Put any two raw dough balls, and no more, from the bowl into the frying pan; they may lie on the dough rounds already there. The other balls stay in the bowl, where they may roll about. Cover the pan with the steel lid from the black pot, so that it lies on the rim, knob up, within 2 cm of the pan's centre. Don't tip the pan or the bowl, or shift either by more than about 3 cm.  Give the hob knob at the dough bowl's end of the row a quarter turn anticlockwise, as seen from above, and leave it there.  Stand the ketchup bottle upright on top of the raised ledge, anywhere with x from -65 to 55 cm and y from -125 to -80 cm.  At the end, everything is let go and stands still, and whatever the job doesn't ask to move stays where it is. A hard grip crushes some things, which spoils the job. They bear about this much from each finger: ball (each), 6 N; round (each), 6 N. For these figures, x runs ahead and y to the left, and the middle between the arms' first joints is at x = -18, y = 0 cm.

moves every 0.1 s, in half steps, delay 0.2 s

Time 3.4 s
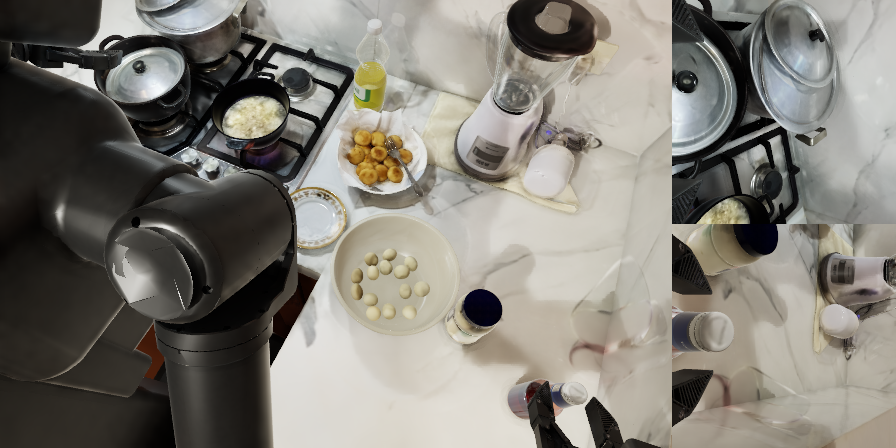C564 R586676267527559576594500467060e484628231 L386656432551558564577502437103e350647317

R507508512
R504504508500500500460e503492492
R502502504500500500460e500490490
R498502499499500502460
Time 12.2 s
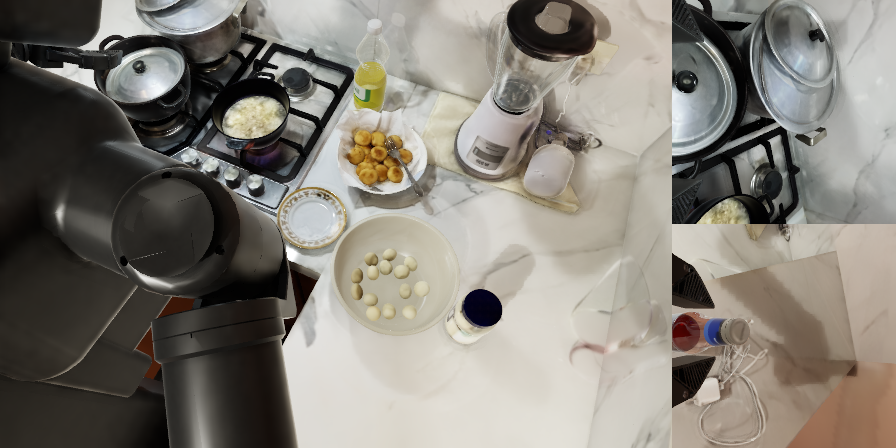C564 R615609228559559556569500427040e498588214 L386656432551558564577502437103e350647317

R505498511494496498500e503494499
R516486545477482494500e516478501
R527474598455464489500e533456505
R528476659438444485500e549436514
R515500706425426483500e562426523
R487542740421410485500e572422537
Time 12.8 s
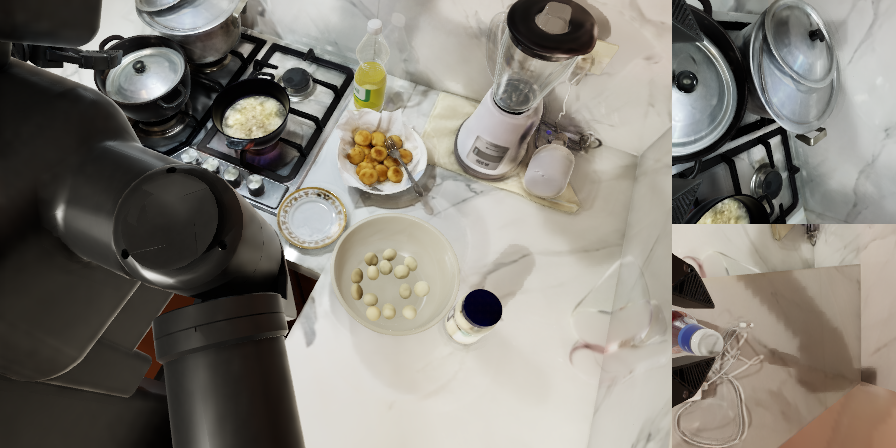C564 R619605240553567551579481442040e503583216 L386656432551558564577502437103e350647317

R441592762422396490500e580426549
R383644751425388497500e582438561
R325682722433382506500e581454569
R379620618463430509500e547476544
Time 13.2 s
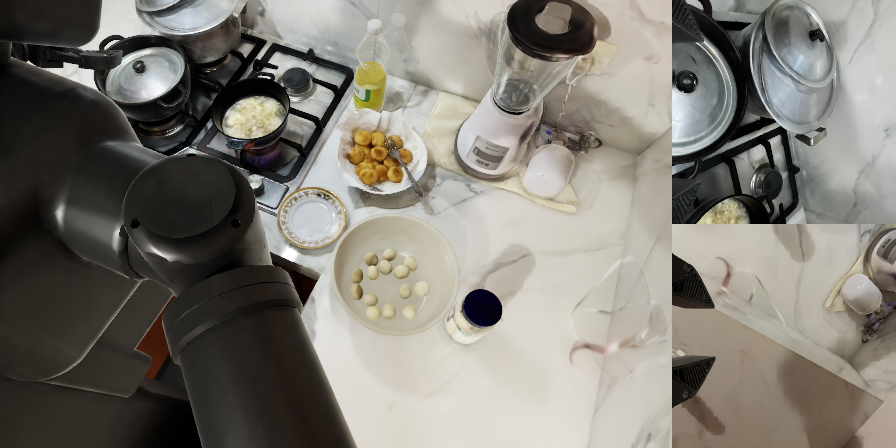C564 R609620296529590534586460532040e518568224 L386656432551558564577502437103e350647317

R353624581468434515500e545488545
R296652577464410517500e551492556
R335614557478434519500e538498543
R346592516481446521500e531504536
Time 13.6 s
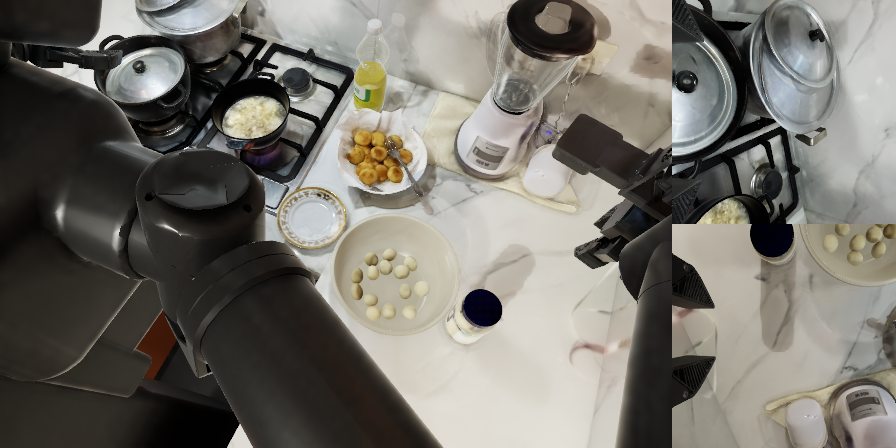C564 R574650320505598517550482585040e529563234 L386656432551558564577502437103e350647317

R320592506483436522500e532510541
R307586499484438528500e532514541
R385548487490466518500e518508524
R454518493497486508500e506504509
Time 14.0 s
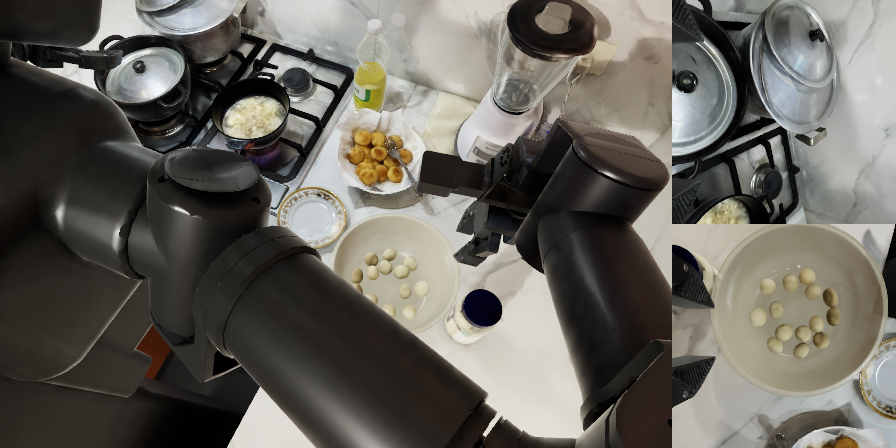C564 R545665321488599506518497598040e535564242 L386656432551558564577502437103e350647317

R489504498
hold
hold
hold
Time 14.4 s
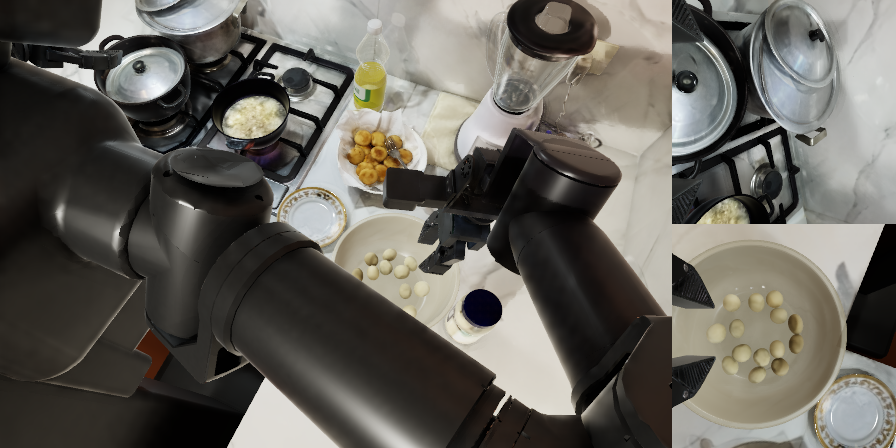C564 R535670320482598501508500600040e537565245 L386656432551558564577502437103e350647317

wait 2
R498520496495500497500e508510510
R491574482483498493500e525534531
R470628463472492491500e540562559
R450656449467486488500e540584576
R437652447470484487500e532594577
